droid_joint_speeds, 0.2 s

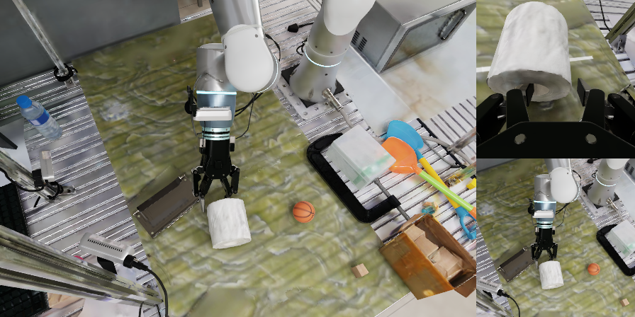R joints -32 -66 66 121 38 108 -126, 517 256 62, 39 68 -62, 92 -29 26, 60. Camera 614 506 891, -24 -38 -89, -88 48 4

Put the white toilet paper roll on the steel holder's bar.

[0.03, -0.04, 0.00, -0.03, -0.01, 0.02, -0.01, 0.78]
